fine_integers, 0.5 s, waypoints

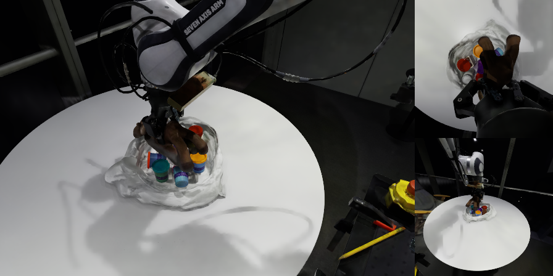R 689 92 141, -1 0 -100, -13 99 0, 53. Camera 254 444 608, 49 -58 -65, -77 -64 0
68939,9155,14096,2098,-31287,21,5344

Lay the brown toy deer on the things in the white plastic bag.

69122,9219,9734,2076,-31324,11,1395
